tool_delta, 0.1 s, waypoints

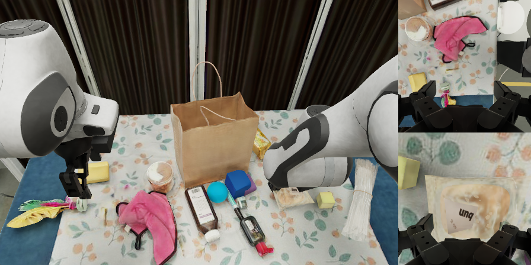R 268 805 464, 0 100 0, -96 0 -29, 85. L -224 528 334, 0 100 -3, 1 -3 -100, 85. Camera 818, 0 76 65, 100 0 0

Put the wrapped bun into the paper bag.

R502500499500500500501
